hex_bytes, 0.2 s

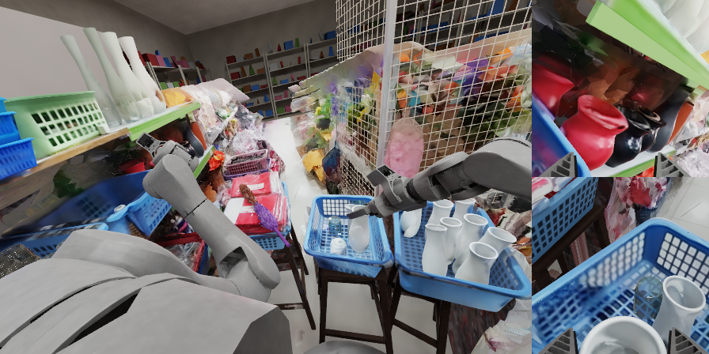R 236 496 561, -31 71 63, 90 0 44, 70. L -429 193 701, -54 18 82, 66 -52 55, 59. Base. Head 25 30. Camera 1454, -10 46 88, 98 21 0

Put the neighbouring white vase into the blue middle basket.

6B07F39D980177680B82280080080080080080080C800800800800800
